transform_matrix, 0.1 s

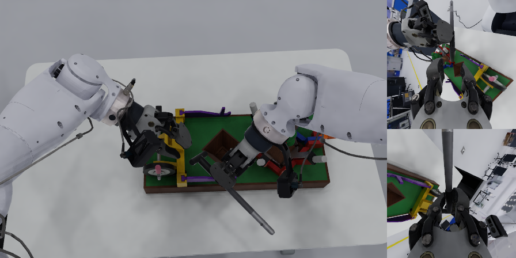R 359 -2 241, -43 60 -68, -50 46 73, 14. L 422 78 264, -41 -78 -47, -42 62 -66, 36. Camera 139 72 1019, 39 -2 -92, -6 -100 0
right matrix: -0.748 -0.505 -0.430 0.359 -0.655 0.464 0.596 -0.002 -0.102 0.728 -0.678 0.241; gripper: 0.014
left matrix: -0.809 -0.422 -0.410 0.422 0.074 0.619 -0.782 0.078 0.584 -0.662 -0.469 0.264; gripper: 0.036

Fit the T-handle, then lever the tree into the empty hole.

right matrix: -0.748 -0.506 -0.429 0.359 -0.655 0.463 0.597 -0.002 -0.104 0.728 -0.678 0.241; gripper: 0.000
left matrix: -0.808 -0.423 -0.410 0.422 0.073 0.618 -0.783 0.078 0.584 -0.663 -0.469 0.265
